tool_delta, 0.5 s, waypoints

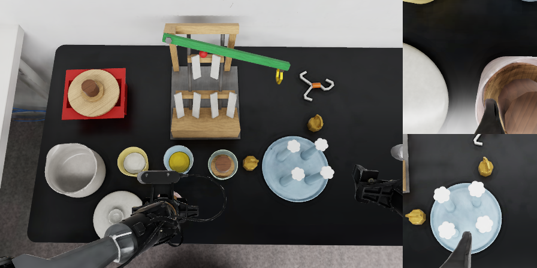R 316 531 84, 6 83 55, 99 0 -11, 82. L -77 763 45, 1 98 17, 100 -1 0, 48. Camera 859, 0 96 28, 100 0 0

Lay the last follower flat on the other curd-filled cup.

R500501500500501501501 L510495463501501502499
